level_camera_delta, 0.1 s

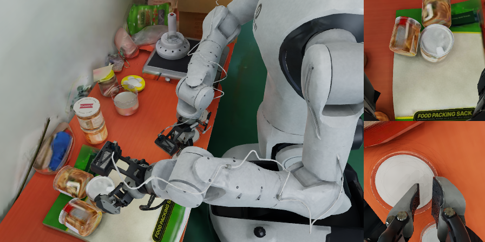R -16 863 598, -24 93 -27, -75 0 66, 14. L -168 658 366, -77 58 28, 34 0 94, 120. Camera 892, 0 76 65, 100 0 0

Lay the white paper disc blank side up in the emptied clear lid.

R503496497500500500508
